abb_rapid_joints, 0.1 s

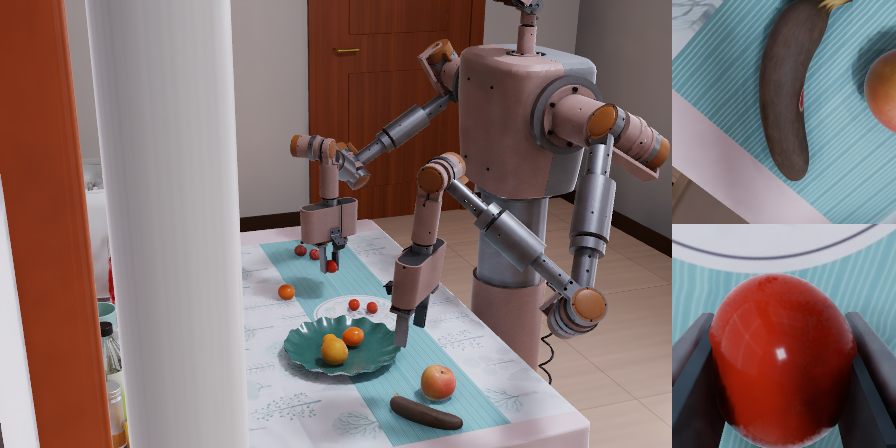R joints 148 -91 -133 -76 41 119 -55, 427 -109 86, 0 0 -100, 97 25 0, 25. L joints -121 -57 118 -120 -52 119 -2, 442 422 178, 7 -7 -99, -72 -70 0, 78. Camera 989 1665 878, -29 -89 -35, -95 31 0
T_ROB_R: MoveAbsJ [148.1,-90.5,-132.7,-76.1,40.9,118.7,-55.4], vmax, fine, tool0;
T_ROB_R: g_MoveTo 25.4;
T_ROB_L: MoveAbsJ [-120.8,-57.5,117.5,-120.1,-51.6,118.8,-1.6], vmax, fine, tool0;
T_ROB_L: g_MoveTo 77.8;

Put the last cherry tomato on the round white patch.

T_ROB_R: MoveAbsJ [149.8,-98.6,-135.3,-68.3,38.2,115.4,-53.2], vmax, fine, tool0;
T_ROB_R: g_MoveTo 23.6;
T_ROB_L: g_MoveTo 77.7;
